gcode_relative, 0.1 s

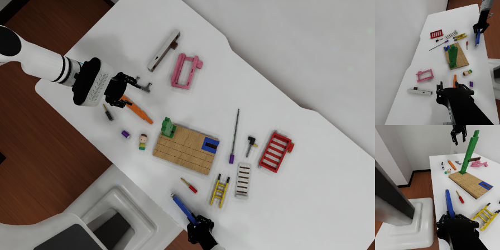R 189 -158 26, 7 70 -71, 100 -10 0, 12. L 340 220 164, 33 -37 -87, -94 -22 -26, 49. Camera 319 -14 843, 9 9 -99, 68 -73 0

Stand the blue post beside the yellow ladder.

T1 G91 G1 X0.0 Y0.3 Z-1.3 A0.0 B0.0 C0.0 S0.0
T2 G91 G1 X0.0 Y0.0 Z0.0 A0.0 B0.0 C0.0 S49.6
